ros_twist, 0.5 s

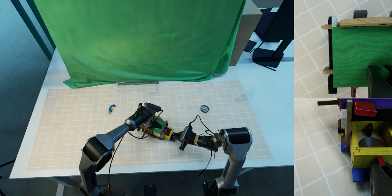R 290 -115 34, 41 78 -47, 89 -46 0, 5. L 326 22 109, 24 -13 -96, -45 -89 1, 14. Camera -112 33 1027, 56 0 -83, -2 -100 -2

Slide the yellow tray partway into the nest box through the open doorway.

right_twist: {linear: {x: 0.031, y: 0.061, z: 0.001}, angular: {x: -0.02, y: 0.04, z: 0.00}}
right_gripper: {position: 0.000}
left_twist: {linear: {x: 0.000, y: 0.000, z: 0.000}, angular: {x: 0.00, y: 0.00, z: 0.00}}
left_gripper: {position: 0.000}
